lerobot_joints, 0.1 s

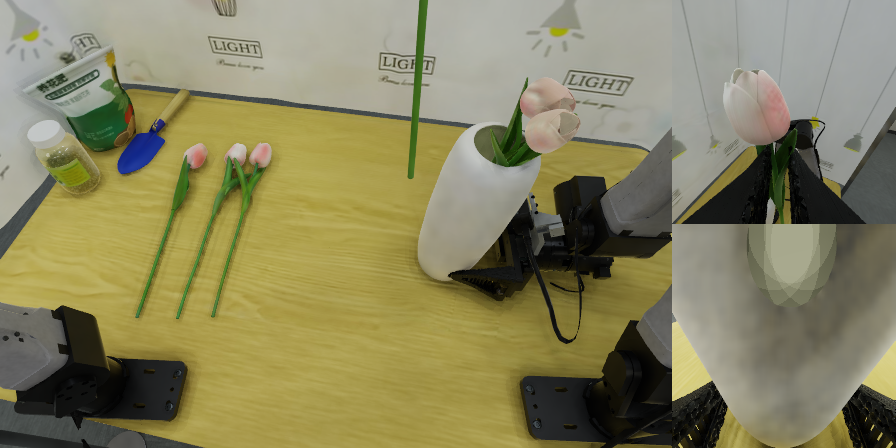R joints -2 113 23 13 -88 -77, 204 -147 40, 4 100 -6, 100 -4 -1, 87. L joints -57 77 109 -36 20 -6, 152 -26 554, 22 -97 -5, -97 -23 11, 16. Camera -90 -1 544, 55 5 -84, 5 -100 -3
{"right_j1.pos": -1.9, "right_j2.pos": 113.4, "right_j3.pos": 22.7, "right_j4.pos": 13.0, "right_j5.pos": -87.6, "right_j6.pos": -77.2, "right_grip.pos": 93, "left_j1.pos": -56.8, "left_j2.pos": 76.5, "left_j3.pos": 109.4, "left_j4.pos": -35.7, "left_j5.pos": 20.3, "left_j6.pos": -5.6, "left_grip.pos": 17}

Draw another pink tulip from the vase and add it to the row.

{"right_j1.pos": -2.0, "right_j2.pos": 113.6, "right_j3.pos": 22.8, "right_j4.pos": 13.0, "right_j5.pos": -88.7, "right_j6.pos": -77.5, "right_grip.pos": 86, "left_j1.pos": -56.1, "left_j2.pos": 74.4, "left_j3.pos": 101.4, "left_j4.pos": -51.6, "left_j5.pos": 11.7, "left_j6.pos": -14.3, "left_grip.pos": 0}
